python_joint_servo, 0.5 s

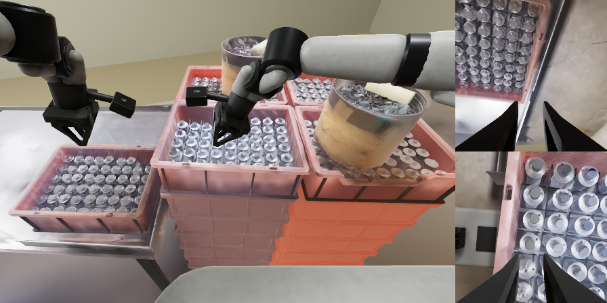R joints -74 26 -70 -101 37 45 -43, 463 87 1068, -3 46 -89, 100 7 1, 22. L joints -105 64 -104 -95 13 28 -70, 423 371 1110, -5 21 -98, -98 -18 1, 23. Torso joints 709. Base. Camera 65 62 1432, 70 0 -71, 0 -100 0
right.servo_j([-1.287, 0.462, -1.225, -1.763, 0.646, 0.789, -0.756])
right.gripper.move(0.022)
left.servo_j([-1.827, 1.110, -1.821, -1.651, 0.228, 0.496, -1.214])
left.gripper.move(0.023)
torso.move(0.709)
base.move(0.000, 0.000, 0.000)

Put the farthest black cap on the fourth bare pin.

finish()
